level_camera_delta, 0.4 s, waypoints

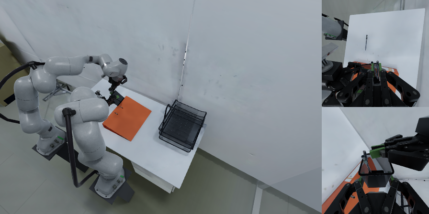R -380 1064 857, 50 46 74, 61 -79 7, 77. L -420 1038 915, -45 89 -7, 32 23 92, 17. Camera 1238, 0 81 59, 100 0 0

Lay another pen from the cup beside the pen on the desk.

R500500500500500500460 L485525505502499503501
